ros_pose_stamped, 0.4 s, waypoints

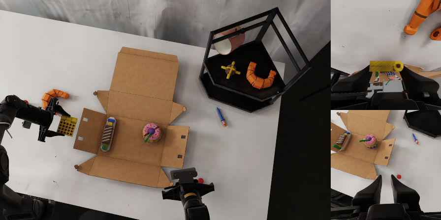R 208 -213 162, 47 18 -86, 36 -93 0, 25. L 323 276 71, 5 -57 -82, 100 -2 7, 73. Camera 122 -165 1272, 27 6 -96, 21 -98 0
right_pose: {position: {x: 0.2078, y: -0.2133, z: 0.1623}, orientation: {x: -0.949, y: -0.178, z: -0.256, w: 0.049}}
right_gripper: {position: 0.0249}
left_pose: {position: {x: 0.3228, y: 0.2764, z: 0.0707}, orientation: {x: 0.688, y: 0.660, z: -0.191, w: 0.234}}
left_gripper: {position: 0.0728}

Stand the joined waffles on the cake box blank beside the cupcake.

right_pose: {position: {x: 0.2079, y: -0.2132, z: 0.1620}, orientation: {x: -0.949, y: -0.178, z: -0.256, w: 0.049}}
right_gripper: {position: 0.0258}
left_pose: {position: {x: 0.3744, y: 0.2416, z: 0.1414}, orientation: {x: 0.818, y: 0.557, z: 0.017, w: 0.139}}
left_gripper: {position: 0.0317}
